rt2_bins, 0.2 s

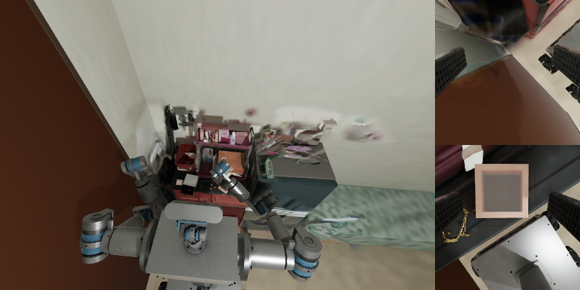R 462 -97 43, 29 -19 -94, -55 -84 0, 92. L 406 388 121, 27 -2 -96, -68 -71 -18, 93. Camera -123 -63 1204, 64 3 -77, 8 -100 3

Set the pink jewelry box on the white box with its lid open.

0 138 124 119 128 128 127 2 128 128 128 128 128 128 1
